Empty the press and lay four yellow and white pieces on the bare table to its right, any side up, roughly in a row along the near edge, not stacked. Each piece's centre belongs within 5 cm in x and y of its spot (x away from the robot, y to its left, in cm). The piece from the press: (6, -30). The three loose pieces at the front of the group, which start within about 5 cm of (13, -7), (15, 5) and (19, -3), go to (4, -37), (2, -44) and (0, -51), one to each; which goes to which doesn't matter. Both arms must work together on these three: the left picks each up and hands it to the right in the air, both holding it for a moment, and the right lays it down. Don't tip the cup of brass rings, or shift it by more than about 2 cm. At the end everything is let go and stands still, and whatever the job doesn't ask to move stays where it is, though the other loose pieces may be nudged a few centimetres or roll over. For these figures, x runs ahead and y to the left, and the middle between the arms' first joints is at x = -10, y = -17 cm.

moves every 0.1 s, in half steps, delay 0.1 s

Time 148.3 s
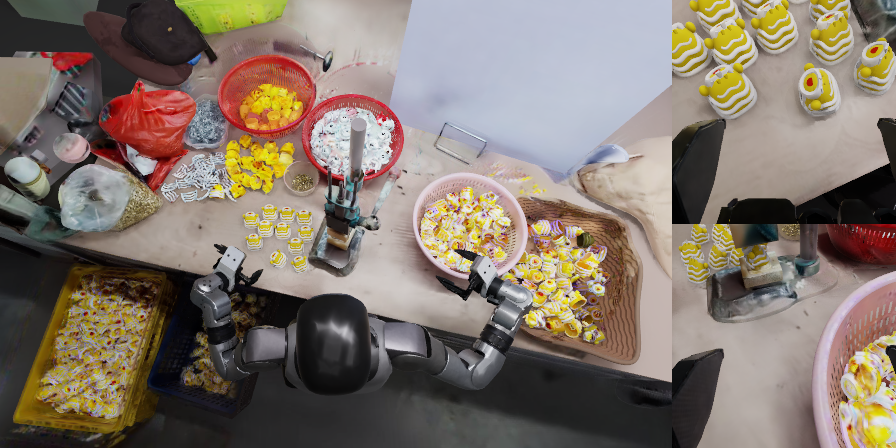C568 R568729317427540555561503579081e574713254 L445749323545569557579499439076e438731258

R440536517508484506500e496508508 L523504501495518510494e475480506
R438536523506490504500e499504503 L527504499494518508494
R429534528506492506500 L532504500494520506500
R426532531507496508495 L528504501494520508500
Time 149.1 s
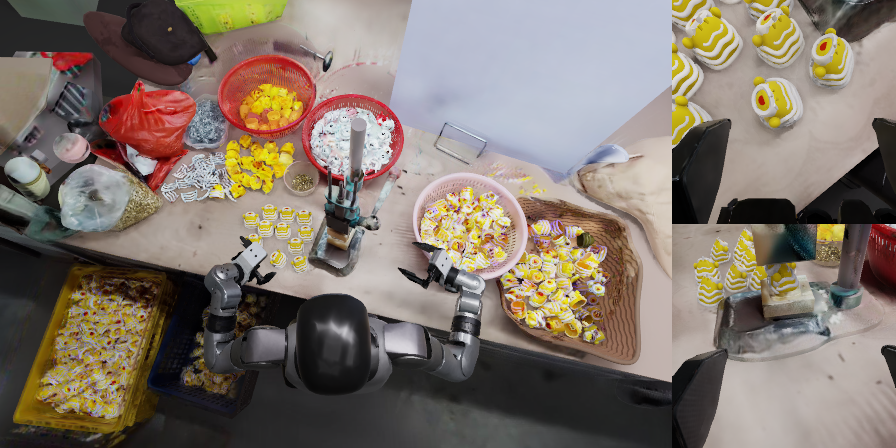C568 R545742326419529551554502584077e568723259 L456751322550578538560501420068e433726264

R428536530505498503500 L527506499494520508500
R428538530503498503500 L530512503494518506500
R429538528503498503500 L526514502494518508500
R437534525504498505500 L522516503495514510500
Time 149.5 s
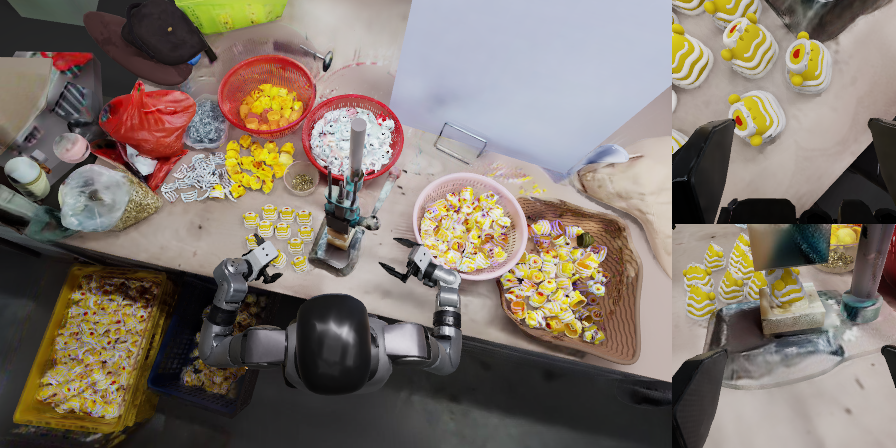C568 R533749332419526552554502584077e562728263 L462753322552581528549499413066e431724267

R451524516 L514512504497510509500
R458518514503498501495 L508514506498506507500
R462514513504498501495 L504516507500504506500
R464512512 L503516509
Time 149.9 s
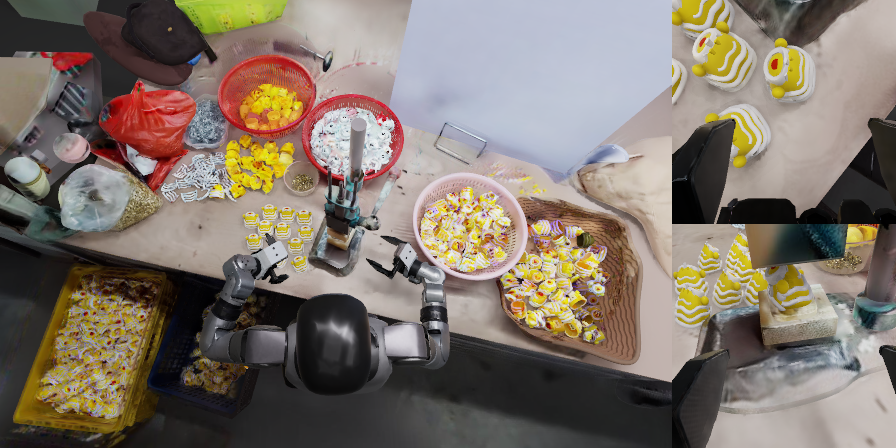C568 R526753335419524553555502584073e558731266 L465756321551583522544497410066e431725270

R468510511 L504512511
R472506509503498503500 L502508512503500503500
R475502508 L500506513
R477502506 L500504513503502503500
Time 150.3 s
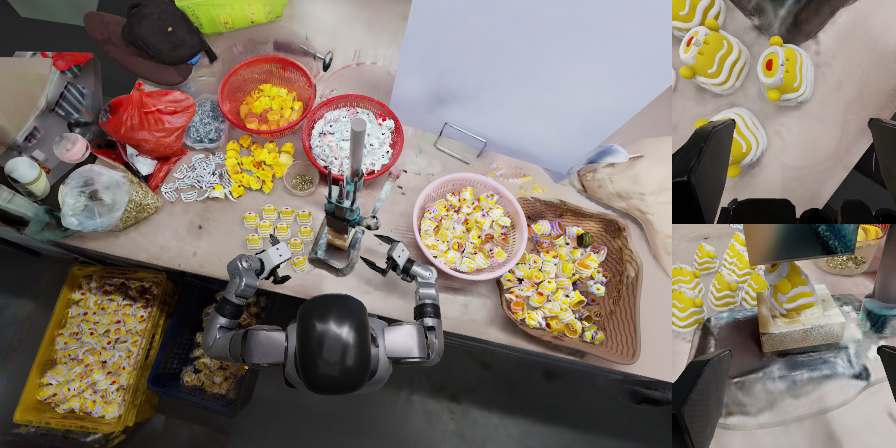C568 R523755336419523554555502583072e556732268 L466758321550584521542497409066e432725271

R477500506 L499504511
R475500506 L499504511
R477500508504496501500 L499504511
R480498504504496501500 L499500511
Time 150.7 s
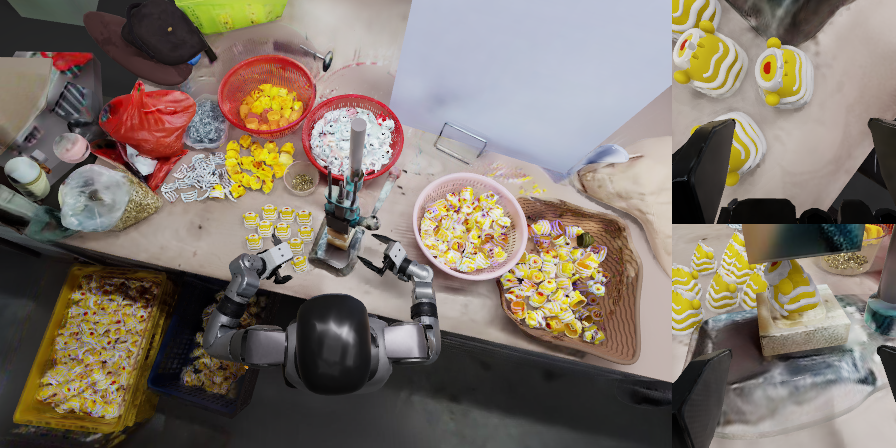C568 R522757337419523554556502583072e555733268 L467760322550584520541497409066e433726271

R486496502 L497498509
R487492500 L495496510
R487492500 L495496510
R487492500 L495496510
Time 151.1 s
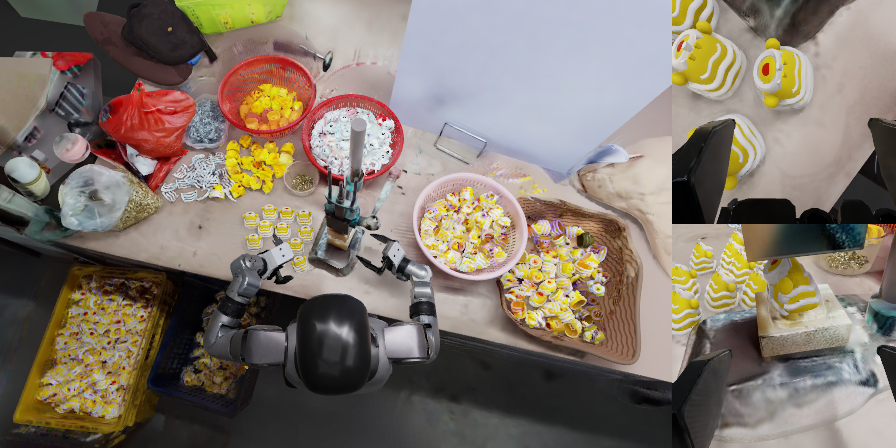C568 R521757337419523554556502583072e554733269 L468760322550584520541497409066e433726272

R487494500 L495496510e496494506
R490494501 L494496508
R492494503 L497496503
R496496501
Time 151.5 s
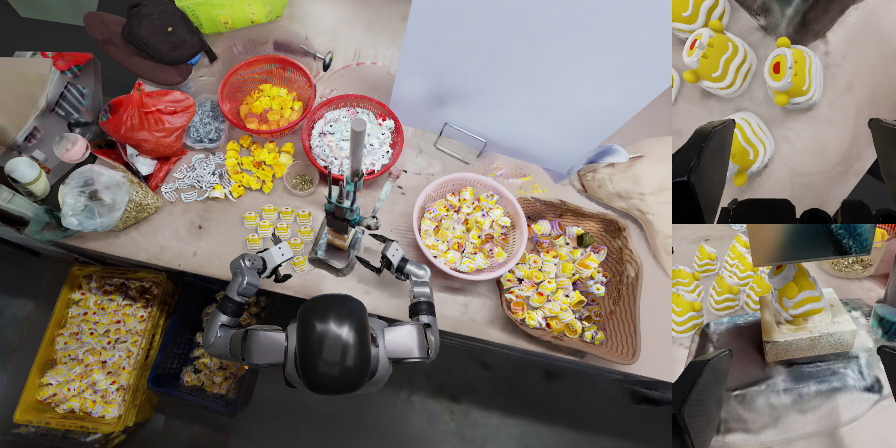C568 R520756337418522553554501584072e554733269 L467760323549584522542499409066e432725272

hold
hold
hold
R474502517
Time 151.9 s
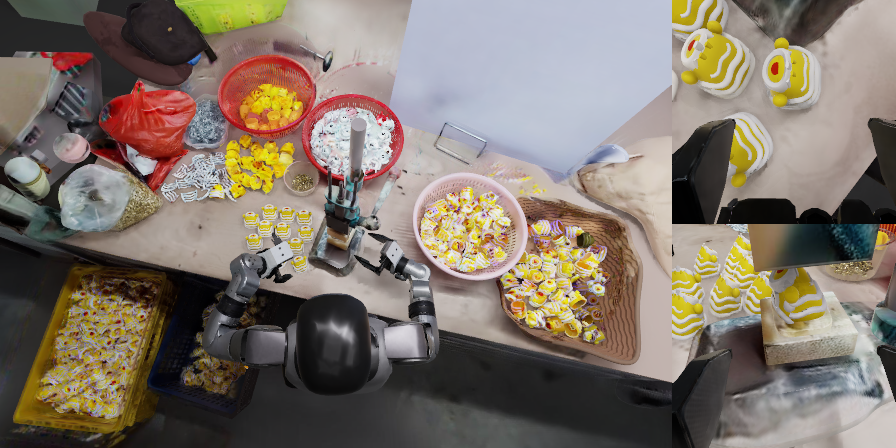C568 R520756337418522553554501584072e554733270 L467760323549584521542499409066e432725272

R449504531
R458508524
R463516521 L515526508
R458518526 L530550513
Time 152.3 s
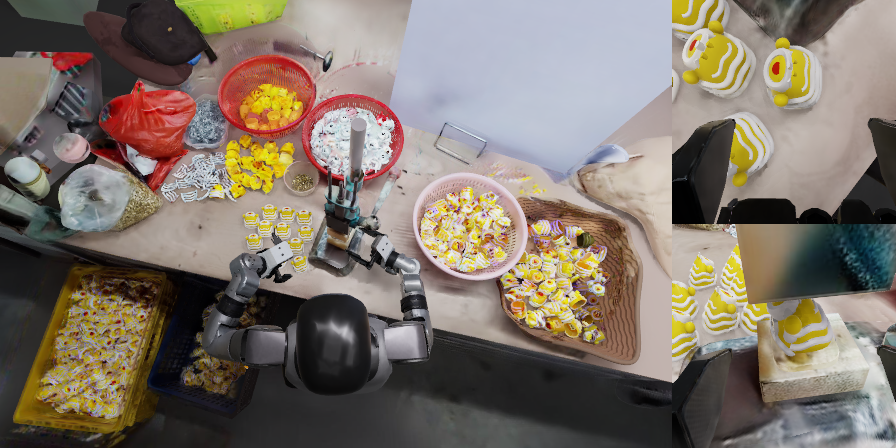C568 R512756342418521553554500584072e550734274 L467761323549584522542499409066e433726272

R458516524 L532556513
R463518521 L527558510
R465516520 L529558511
R465514520 L528554510
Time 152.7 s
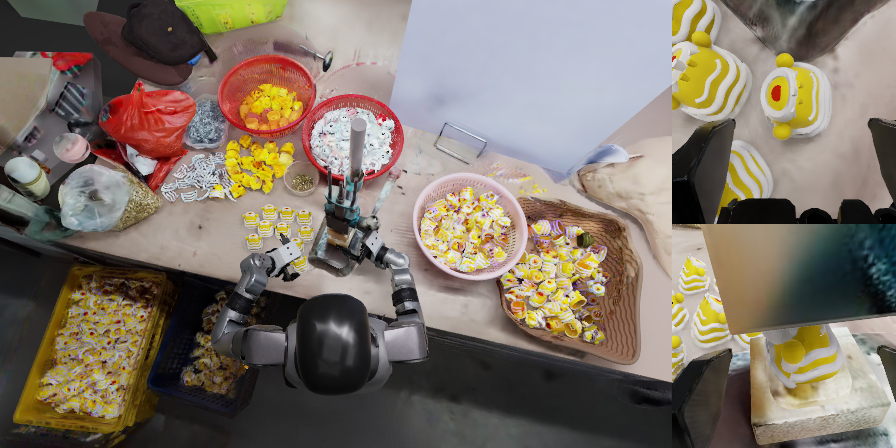C568 R506758346418521553554501584072e547734278 L472769326550584522543499409066e437729274

R470514516 L523546507
R482510510498500501460 L513530502499504503460
R491506503498498501460 L510516499499504503460
R498504501500498500460 L506506498501502502460
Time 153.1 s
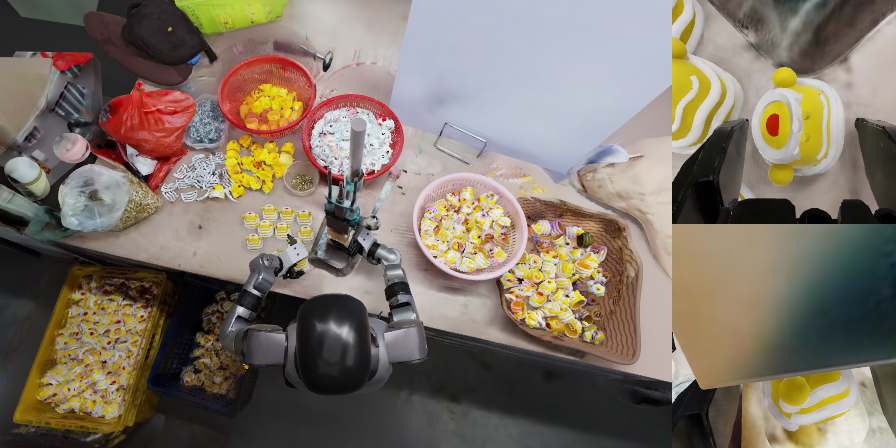C568 R501759349418521553555501584043e544734282 L476775327550584522541499409041e440731275

R497502499499500498460 L503506497499500503460
R499504498497500499460 L503506495498500501461
R499504498497500499460 L503508495498500501461
R499506498497498499460 L503508495
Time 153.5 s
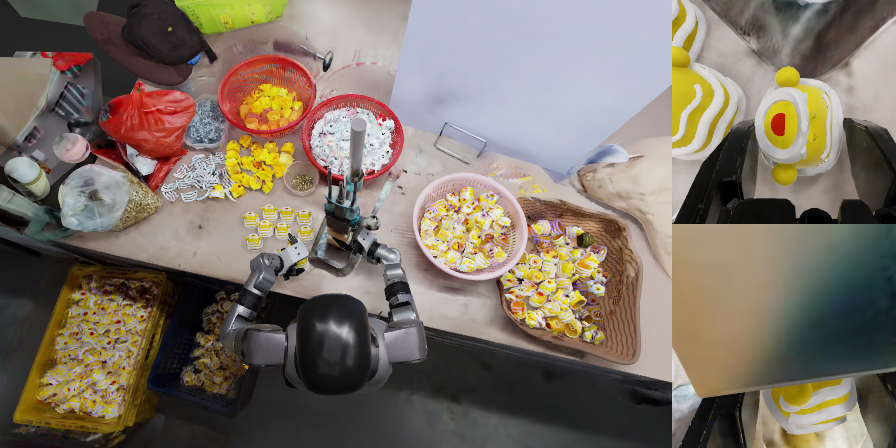C568 R501759349418521553555500584040e544734282 L476775328550584522541499409040e440731276

R511506490 L500482494
R523506482 L497458492
R538504475 L501430489494498494490
R546504472 L508416493492496488463
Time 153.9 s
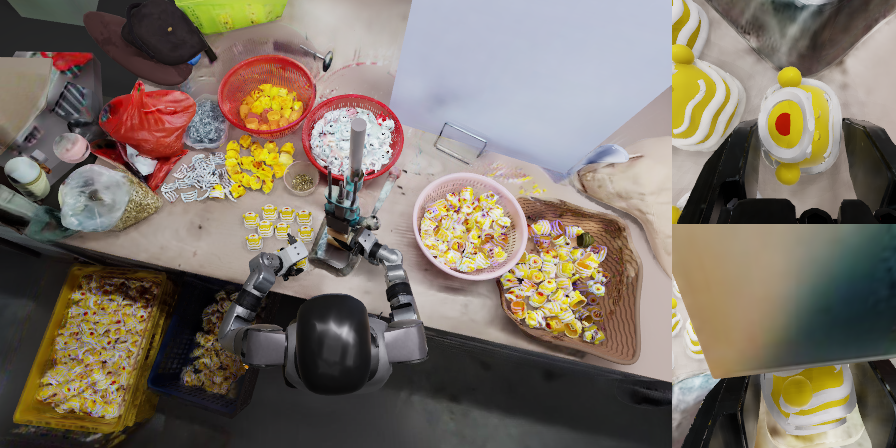C568 R503759348417521552553499585039e545734281 L475772327548585521542499409038e439730276

R539504479 L511432496493496485463
R548504474 L520448491487494479463
R562506465 L528458489481492473490
R572504451496506499490 L537462490476490466490
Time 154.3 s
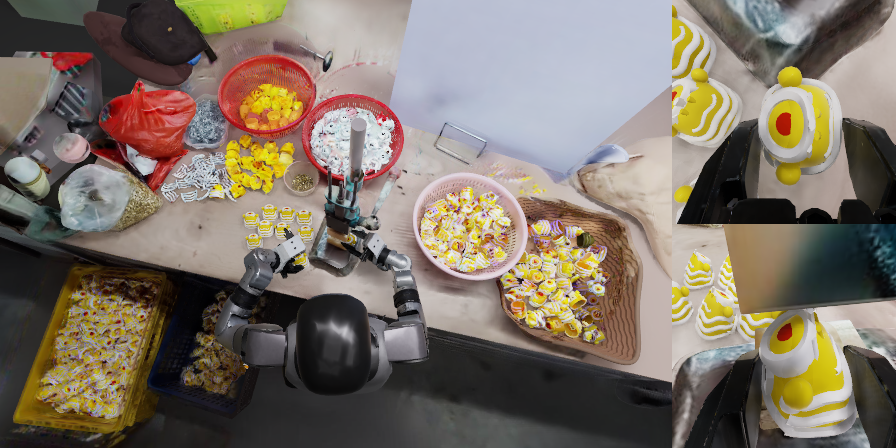C568 R509758343417521552553499585038e548734276 L477761326555582518545489411038e438729278

R568502444495510497490 L541470491475488464490
R555494436496514495490 L541478491475488464490
R543480438500516494490 L539480491476488466490
R536482436499518492490 L539482491476488466490
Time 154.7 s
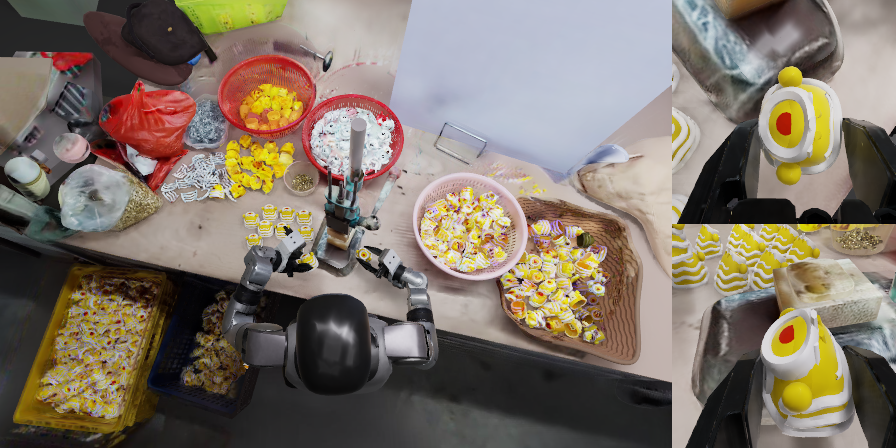C568 R520761331421527555558503582037e553733263 L483757324569571512547468418038e442730280

R533482434499520492490 L539482491475488464490
R531484433499520490490 L541482491475490464490
R533488432499520490490 L539482489474490464490
R529504440499518490490 L541484489474490464490
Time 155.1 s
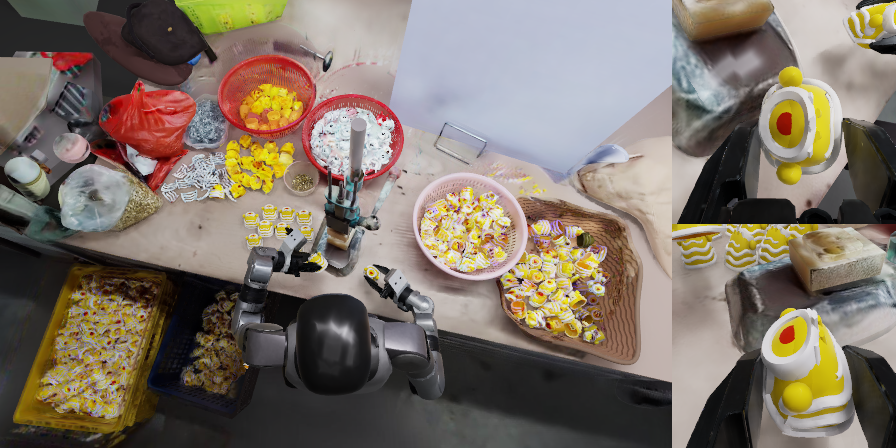C568 R526761316430534563568504573037e553728246 L491755323582556508545445429038e447733280

R527520447499516490490 L540484487474490464490
R520534464501512491490 L540484487475490464490
R515544476500508494490 L539482489475490464490
R510544486 L541482489475490464490
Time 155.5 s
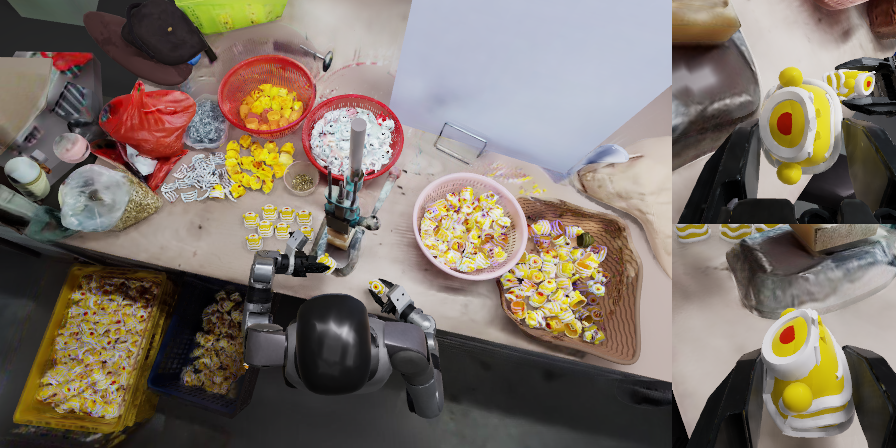C568 R529766310437537568573502568037e551726240 L497753321591540508537427442038e453736279

R506540492 L541482489475490464490
R504532492 L541482489475490464490
R504528492 L541480489475490464490
R504516492500500500527 L529484493486494475490
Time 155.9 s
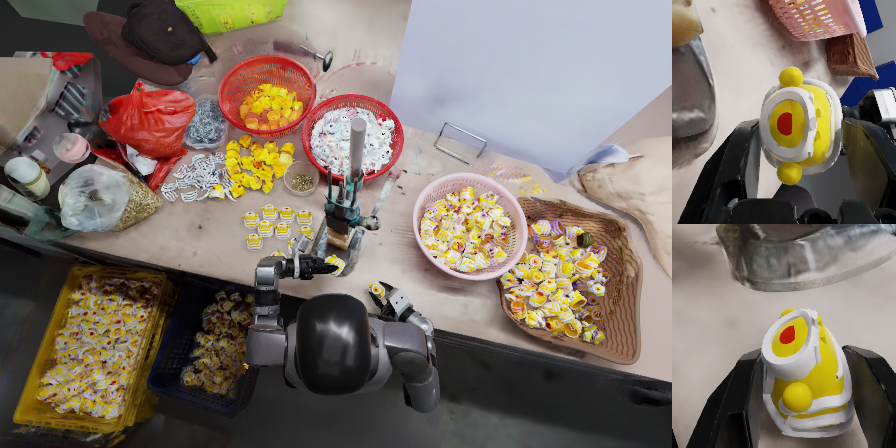C568 R529771310437538568574501568037e550728242 L503751320596525510527415455038e458738277

R502508493500500500527 L515490495494500487490
R502502493500500500523 L507492496500504494490
R502500493500502500505 L509492495501504496490
R502500493 L509490495503504495490
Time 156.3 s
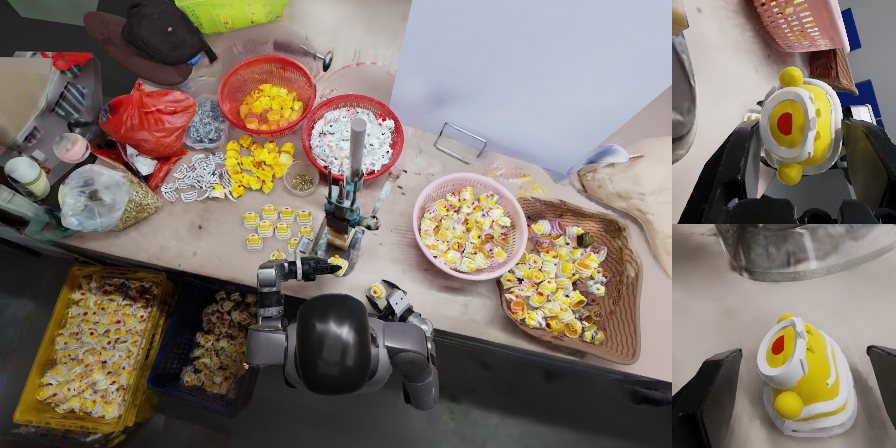C568 R529773309437538568574501568062e550728243 L504751320597519512522411461038e461738276

R503500495 L509490495503504495490
R501500496 L507490496503504495490
R506472492 L506492498
R509446489 L504496499
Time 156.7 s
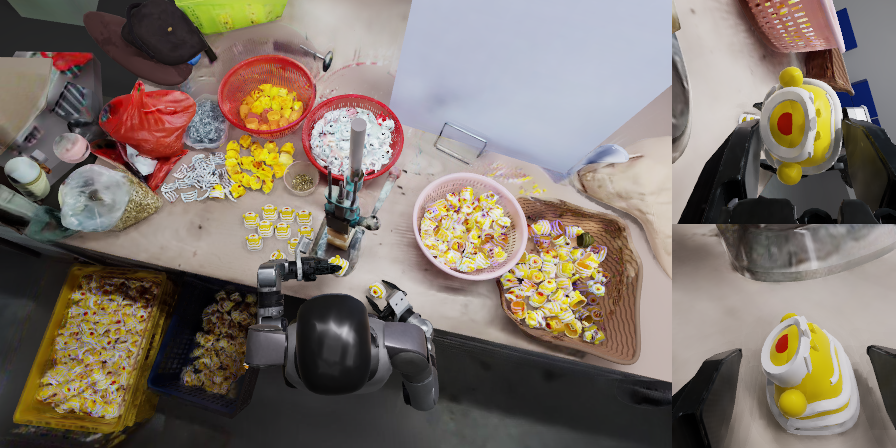C568 R529773308437538568574501567062e550728242 L505750319598518511521410461038e461738276

R503420495506496498500
R493410504512492498500
R489422506513490500500
R473436509519484500505e498496494
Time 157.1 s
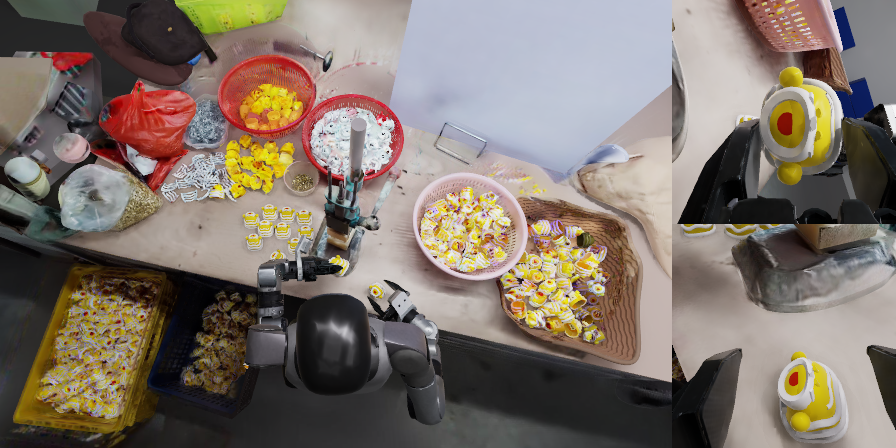C568 R529759307435536567571497570062e551723237 L505749319598517511520411460038e461738276

R460448513523478499505e496508508
R468466511518484496500
R466476511518482496500 Le489498499
R463480510518482496500 Le487498500
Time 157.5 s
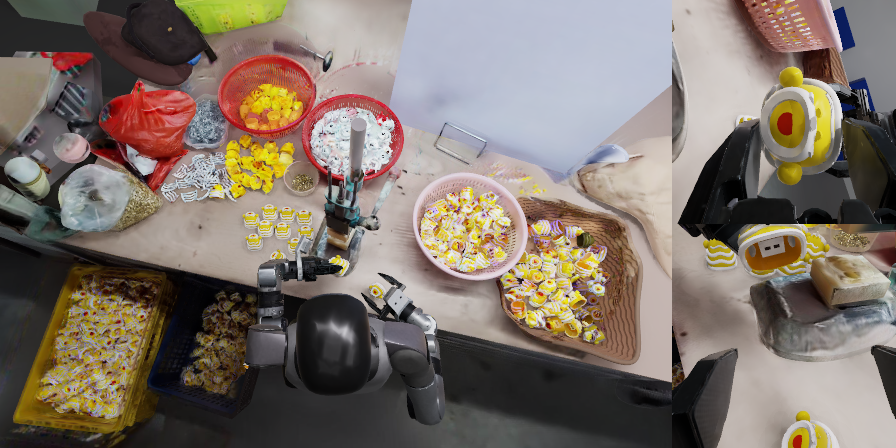C568 R524753309430530564565490576067e551724237 L505749319598517511520411460038e461738276

R461480511518482498500
R476488504510488499500
R478488505510490499506
R480490504510490499506
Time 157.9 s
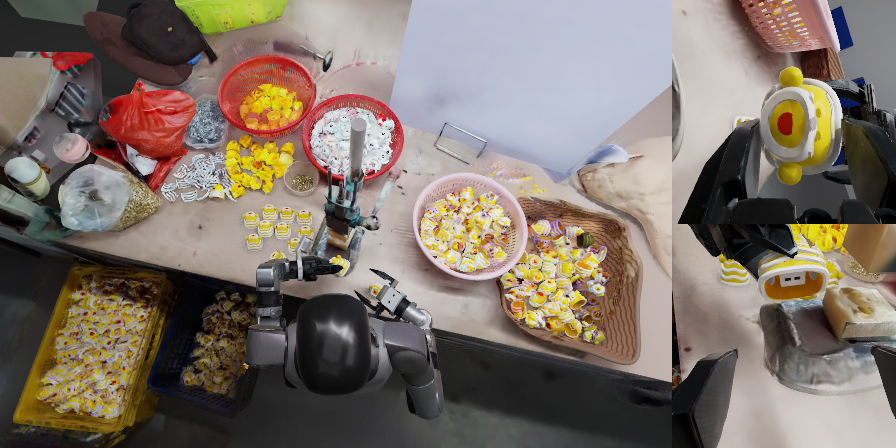C568 R519750310425526560558482580068e551725239 L506749319598516511519411460038e460738276

R478490505510490499500
R482492504508492499500
R484492503506494500500
R485492505506494500500
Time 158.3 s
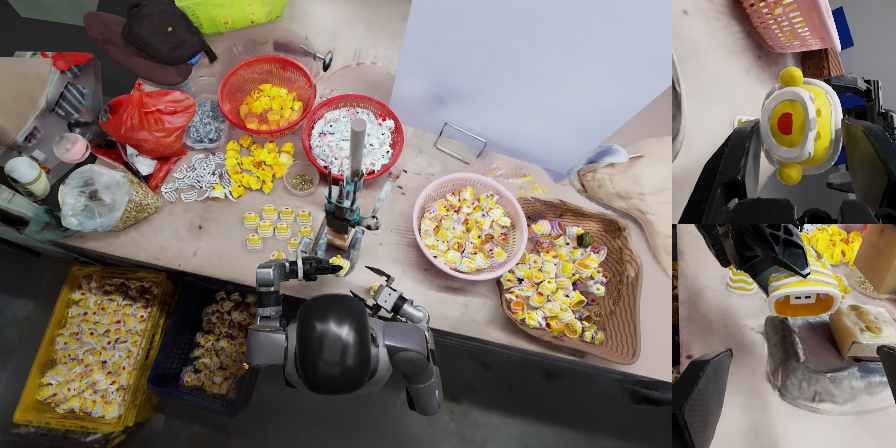C568 R516749311422523557553477582072e551727241 L506749319598517511519411460038e459738276

R485492505508494499500
R485490505508494499500
R490494501504496501500
R494496502
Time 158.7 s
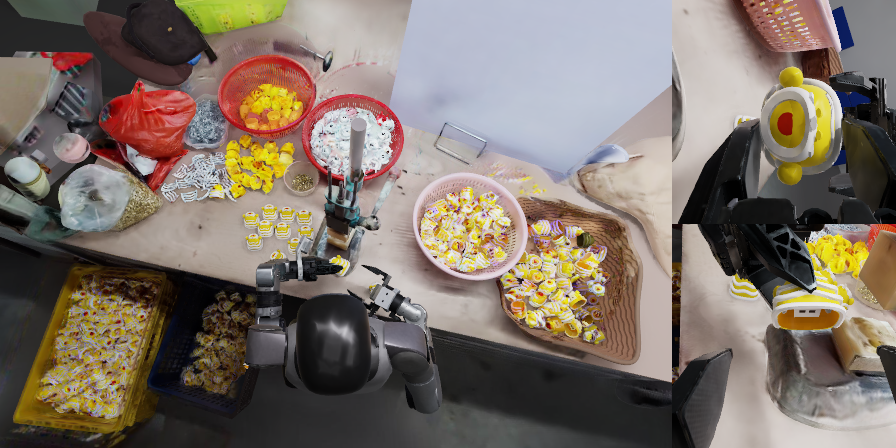C568 R514748312420522556550474582072e551727242 L505749319598517511520411460038e459738276

R496496501
R496496501
R498498501
R498496501
R498496501
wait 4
R482498516
R466498530
R457504535
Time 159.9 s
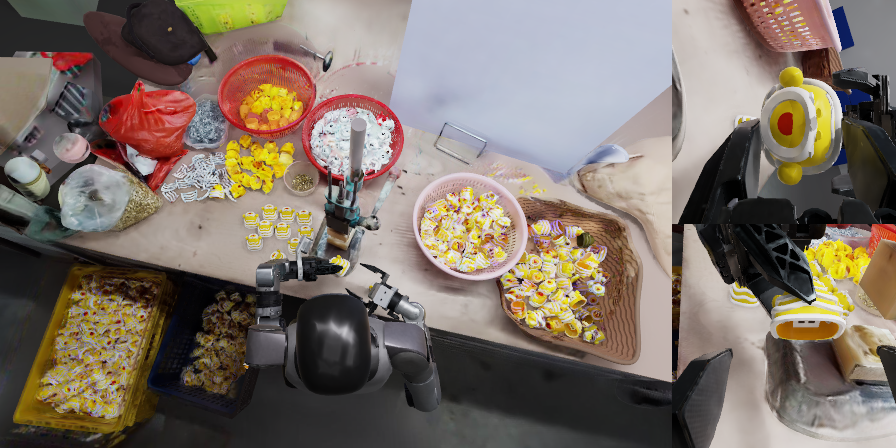C568 R511747313419520556550474582072e550728243 L505749319598517511520411460038e459738276

R458514531
R464516525
R470516518
R484512509499500496460
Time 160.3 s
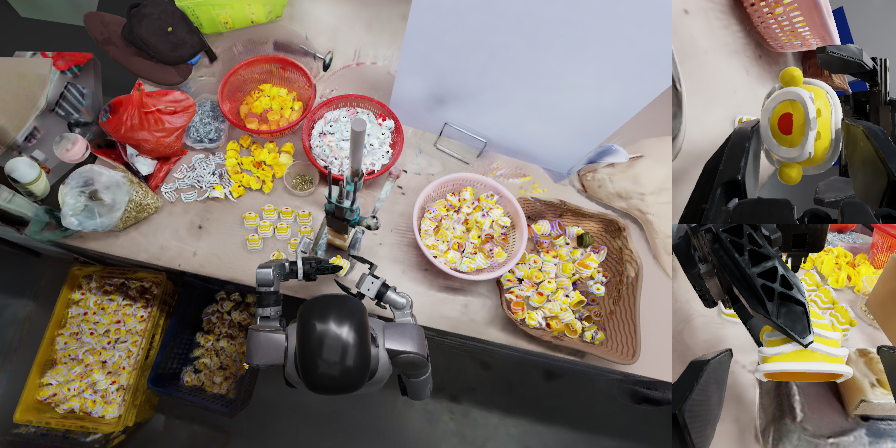C568 R504748319419520556550474582072e547732248 L505749319598517511520411460038e459738276

R492508503499500496460
R498506501499500498460
R498504501499500498460
R498504501499500498460
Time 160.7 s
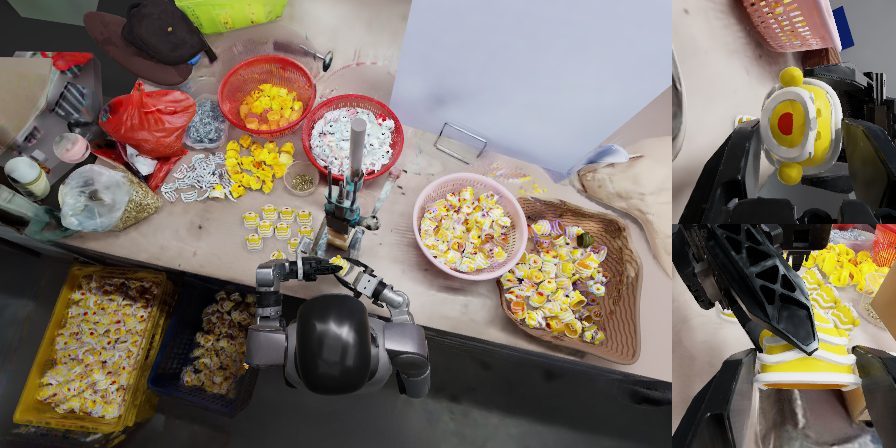C568 R503748320420521556550474582047e547732249 L505749319598517511520411460038e459738276

R498504501499500498460
hold
hold
hold
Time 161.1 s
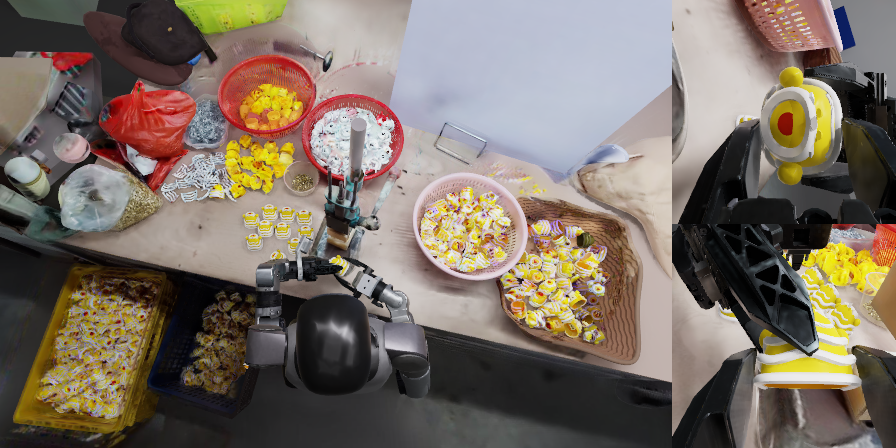C568 R503749320420521556550474582047e546732249 L505749319598517511520411460038e459738276

hold
L502498499500500500520
L502498499500500500520
L500498500500500500518
R500494500
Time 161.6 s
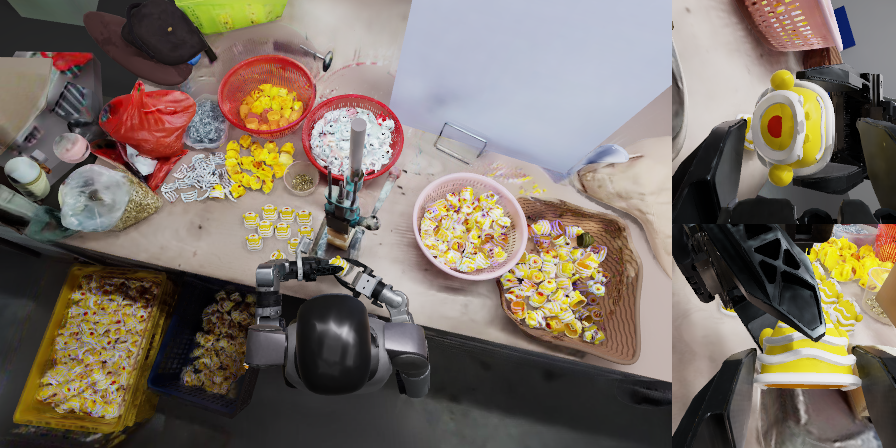C568 R503750320420523555550474583047e546732249 L505749319598517511520411460056e459738276

R500494500
R500496500
R500496500
L470496497501500504511
L440492497502500506511
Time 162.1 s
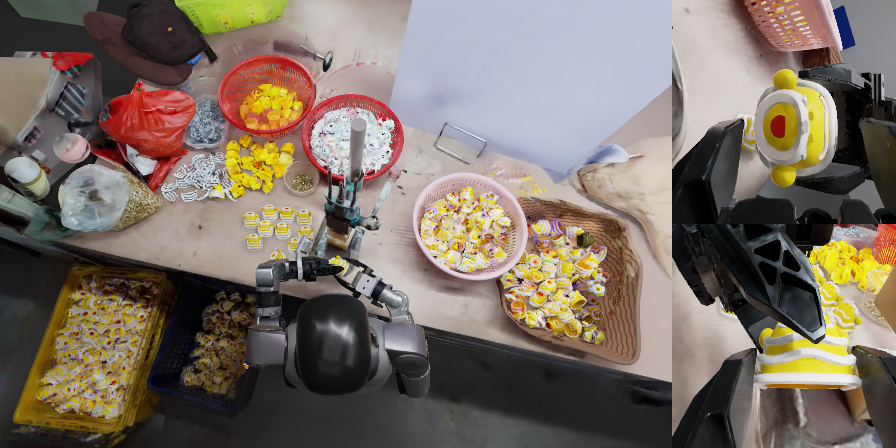C568 R503749320420522555550474583047e546732249 L504749319598518510520411460061e458738276

L446492497501500504506
R516498491 L444494497506498511507
R530494482 L434496498511498520506
R532494481 L435498500509498522500
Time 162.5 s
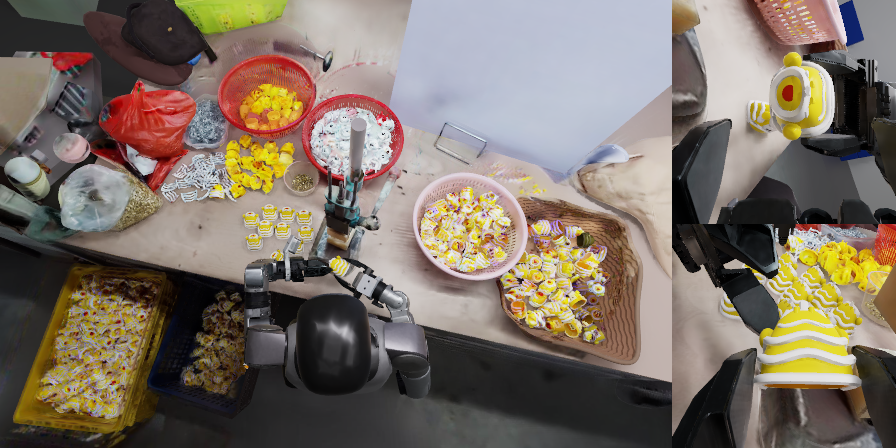C568 R504749319419522555550474583047e547732249 L495748318597523511525413458071e452737276

R546494481497506499490 L444500502513498525500
R561498476492510496490 L444502504514496531500
R577506472485516494490 L439506507517496539500
R580508476485518492490 L440510509518494541500
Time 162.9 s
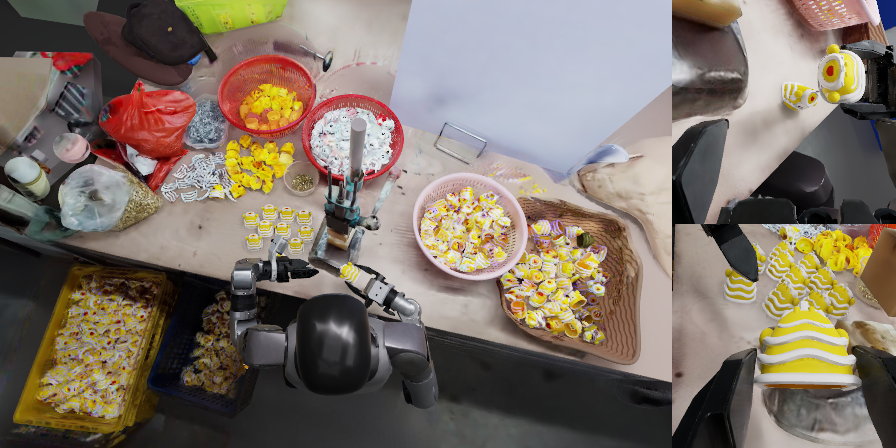C568 R514749314422526558553477582047e550728243 L484748318591540514541424450073e444734274

R559508487488514496490 L458508507511494528500
R561508486487514494490 L458508507512494530500
R570512481485516494490 L451508510513494534500e468480492
R560512483487514494490 L454508509512494530500e470480491
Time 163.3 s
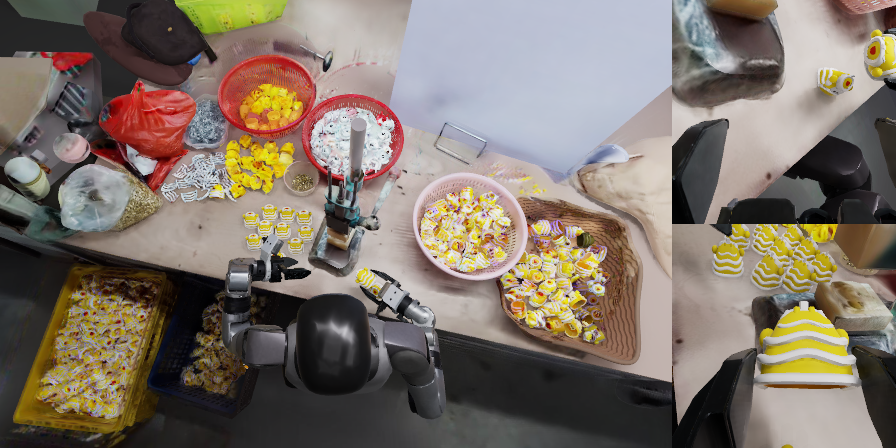C568 R523750311428531561559482579047e553724239 L479750319583552518553435446073e440732274

R563512486487516494490 L460504507513496525500
R572514481483518493490 L457506510514496529500
R561516482485516492490 L459504509513496525500
R564522483485516492490 L454506509514494529500
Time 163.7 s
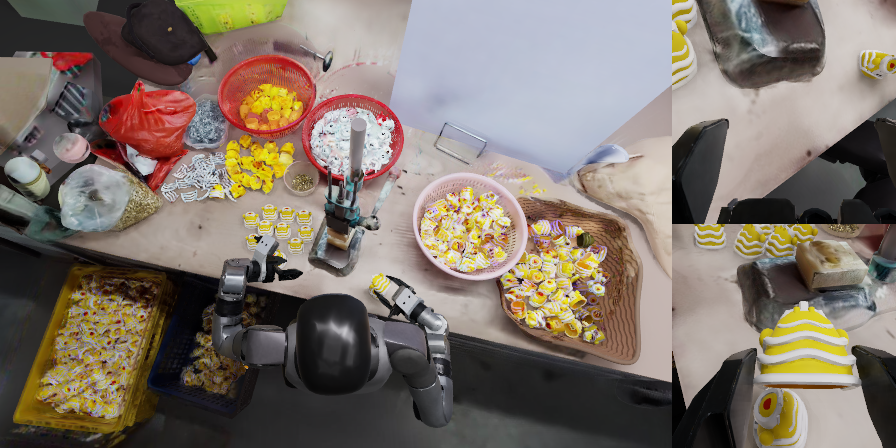C568 R534752307435539565566487574047e555720235 L472751319573565523563449442073e436728272

R570530481482520491490 L447508511516494535500
R575548479478524490490 L433508514519492544496
R570558483478524490490 L434506516521494544500
R549546488483516493490 L451504512514494531500
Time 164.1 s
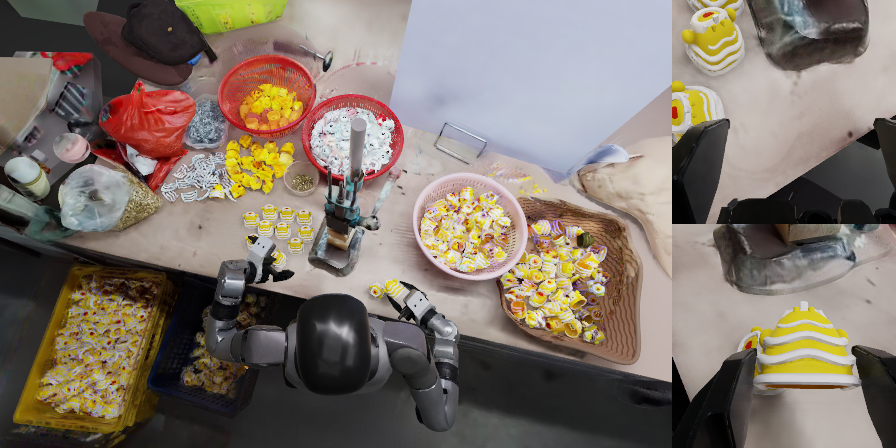C568 R542757305442547567572491569047e555719234 L465752320560574528571465439071e433726270

R537548492485514492490 L456504512514494529500
R529548493487512492490 L456506512513494527500
R527552493487512492490 L451508512514494529500
R520538491489508493490 L461504511511494522500
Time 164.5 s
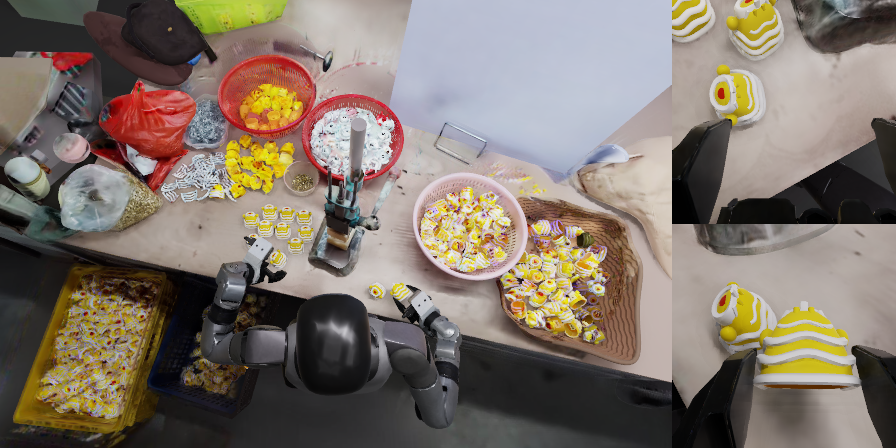C568 R547764304448553567577494564047e555720235 L460754321548581534576481438069e432725268

R515528493492506494490 L468510513508494518500
R513522496494506494490 L473514513508496516500
R513522496494506494490 L473518513507496515500
R513520494494504496490 L474518511506494513500
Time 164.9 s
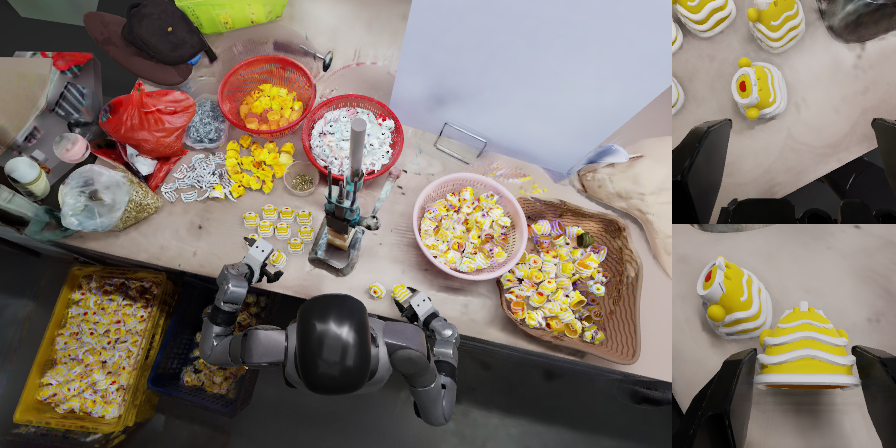C568 R548768304451556567579495562047e555721236 L457756322542583537577490437069e431725267

R513518494494504496490 L474516511506494513500
R511518496496504495490 L476514510504494511500
R511516496496504495490 L476512510504494511500
R511516494496504495490 L476512510504494511500
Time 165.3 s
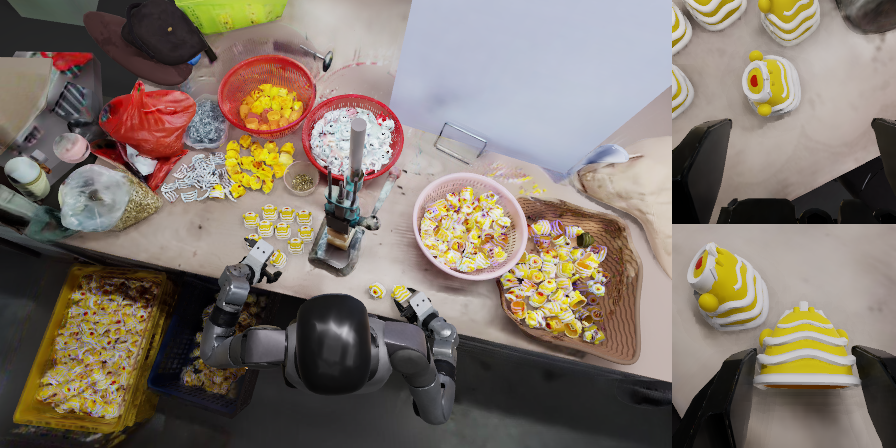C568 R548771304452557567579496561047e554722237 L456759323538584539578494437069e432725266

R511512494497504497490 L478508509505494509500
R511510494 L481506506504494507500
R511508496 L482502504502496506500e492492496
R511506494 L483500506502496506500e491490499
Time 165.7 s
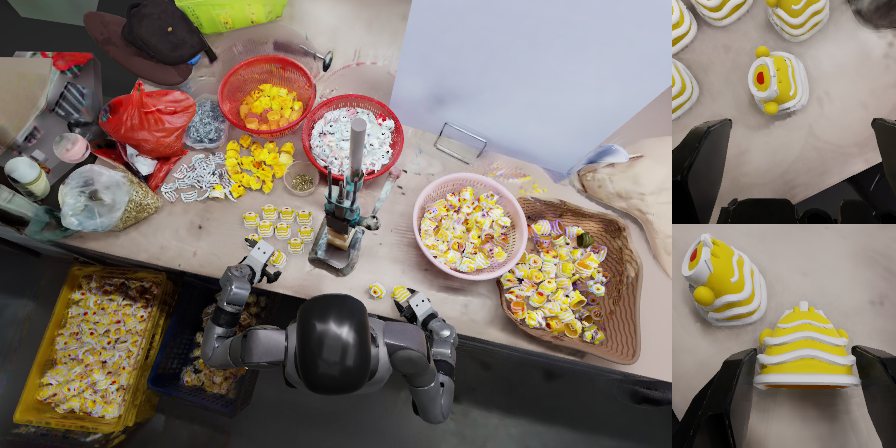C568 R548771304453557567580496560047e554722237 L455760323535584541578497438069e432725266

R511508494 L484500503
R511506494 L485498505503496503500
R509506495 L485498505503496503500
R509506495 L489498504
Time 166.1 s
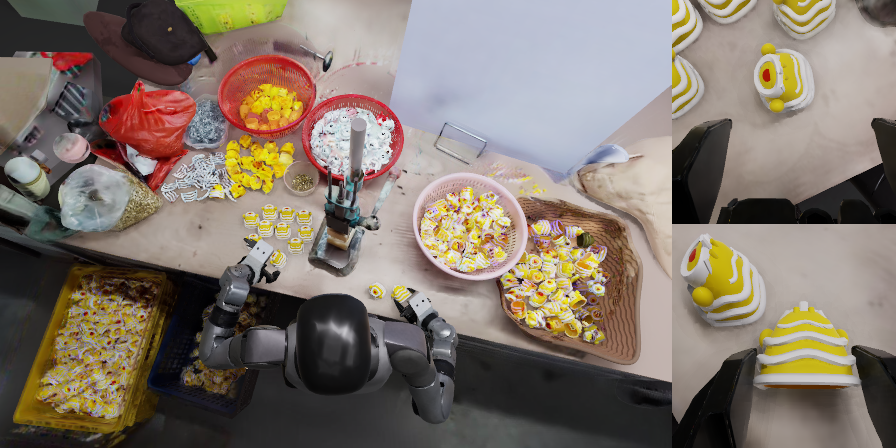C568 R549771304453557567580495560047e554722237 L454760323535584541579497438069e431725266

R507506496 L494498502
R504506494
R504506494
R503504495
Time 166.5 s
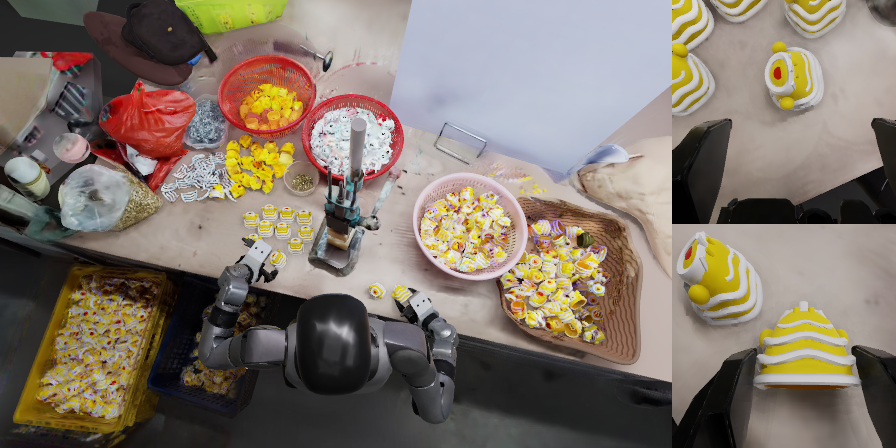C568 R549771304453557567580495560047e554722237 L453760324533584542579499439069e431725265

R503504495
R503504497
R501504497
R501504497
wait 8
R499502498497500499519 L509526514
R499502498497500499519 L517552526
